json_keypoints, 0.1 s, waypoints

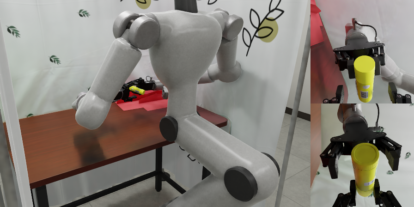R 388 -22 164, 8 99 10, -19 -8 98, 24. L 348 -11 157, 0 -100 1, -22 1 98, 67. Camera -754 763 577, 72 -60 -34, -63 -77 1
{"right": {"points": [379.0, -140.9, 152.3, 392.3, -20.0, 142.0, 383.8, -23.5, 185.4]}, "left": {"points": [347.6, 109.4, 156.0, 338.2, -10.3, 199.1, 357.1, -10.9, 114.6]}}

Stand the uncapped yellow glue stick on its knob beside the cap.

{"right": {"points": [379.2, -140.7, 153.3, 389.8, -20.8, 154.6, 386.1, -22.3, 174.2]}, "left": {"points": [347.4, 93.0, 156.1, 339.6, -27.0, 186.6, 353.8, -27.1, 126.0]}}
